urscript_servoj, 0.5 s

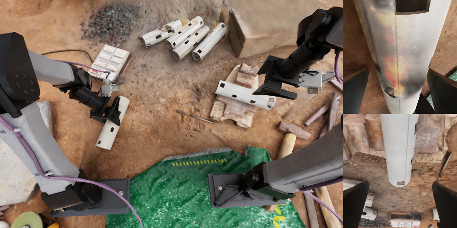R joints -21 106 79 -60 1 92, 339 -337 197, 4 -4 -100, -92 39 -5, 87. L joints 12 132 69 -43 24 33, 273 245 31, -16 -45 -88, -26 -84 48, 81. Camera 52 1 661, 36 -3 -93, -5 -100 1
servoj([-0.3686, 1.8505, 1.3738, -1.0434, 0.0236, 1.6046]) # right
rq_move(0) # right
servoj([0.2101, 2.3119, 1.2080, -0.7500, 0.4183, 0.5742]) # left
rq_move(19) # left

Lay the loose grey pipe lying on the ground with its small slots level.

servoj([0.2029, 2.3073, 1.1843, -0.7515, 0.4160, 0.5629]) # left
rq_move(186) # left
